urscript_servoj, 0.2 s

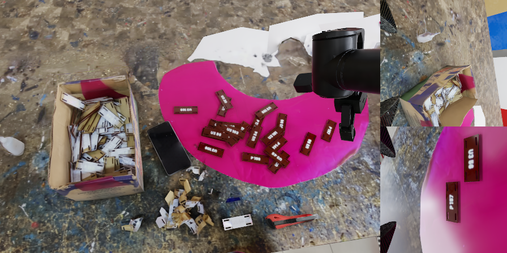R joints -119 -36 156 -84 -49 64 57, 396 -527 96, -35 -45 -82, 79 -61 0, 95. L joints 24 25 72 -152 -3 76 -94, 264 449 241, 75 -29 -59, -35 -94 2, 95. Camera 153 -17 757, 43 -6 -90, -14 -99 0
servoj([-2.0811, -0.6235, 2.7295, -1.4698, -0.8487, 1.1133, 0.9952]) # right
rq_move(0) # right
servoj([0.4244, 0.4389, 1.2622, -2.6458, -0.0603, 1.3258, -1.6427]) # left
rq_move(0) # left

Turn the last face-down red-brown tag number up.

servoj([-2.2139, -0.7078, 2.7596, -1.5694, -0.8443, 1.1023, 0.9884]) # right
